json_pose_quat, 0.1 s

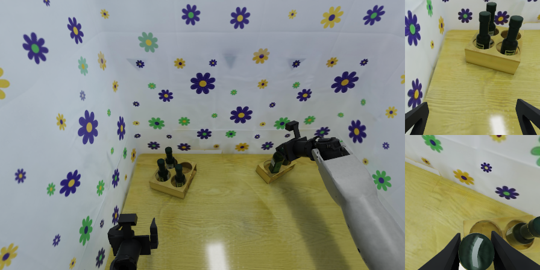R 726 -267 217, 68 34 -65, 44 -90 -1, 31. L 441 259 172, 92 4 -40, 3 -100 -2, 89. Base. Camera 156 62 808, 74 -1 -67, -1 -100 0
{"right": {"position": [0.726, -0.267, 0.217], "rotation": [0.099, -0.885, -0.204, -0.407], "gripper": 0.031}, "left": {"position": [0.441, 0.259, 0.172], "rotation": [0.019, -0.836, -0.008, -0.549], "gripper": 0.089}, "base": [0.000, 0.000, 0.000]}

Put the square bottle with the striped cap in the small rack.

{"right": {"position": [0.725, -0.272, 0.218], "rotation": [0.097, -0.885, -0.201, -0.409], "gripper": 0.014}, "left": {"rotation": [0.019, -0.836, -0.008, -0.548]}}
